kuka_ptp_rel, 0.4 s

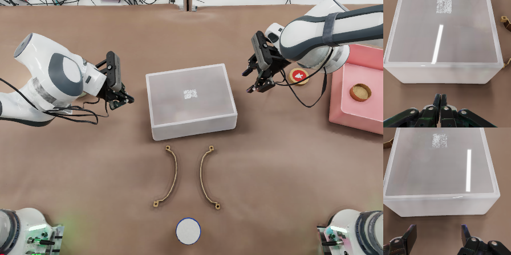R joints -19 23 44 -127 26 149 -98, 494 -209 123, -8 49 -87, 99 17 0, 64. L joints -11 8 -25 -141 -61 160 102, 421 207 122, 9 -49 -87, -99 -17 0, 0. Camera 19 -15 867, 37 1 -93, 0 -100 0

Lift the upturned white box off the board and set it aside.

R: PTP_REL {A1 3.73, A2 3.19, A3 -1.35, A4 0.75, A5 -1.26, A6 3.39, A7 1.82}
R: GRIP(64.6)
L: PTP_REL {A1 -0.76, A2 5.00, A3 -1.89, A4 2.96, A5 -0.33, A6 3.60, A7 -0.39}
